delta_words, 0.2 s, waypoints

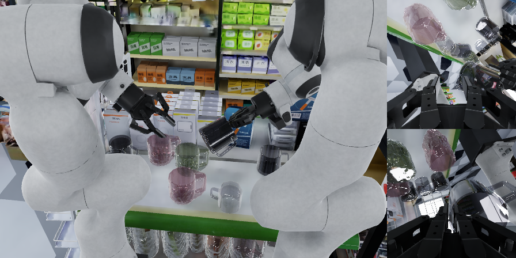R 97 579 830, -86 47 -20, 2 -37 -93, 7. L -83 558 798, 74 64 -22, 60 -48 64, 37. Camera 838, 0 58 82, 100 0 0

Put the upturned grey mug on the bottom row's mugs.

R left 6 up 29 away 37 tipnear 7 cw 11 tipleft 18 close 6 L right 44 up 35 away 11 tipaway 16 cw 9 tipright 19
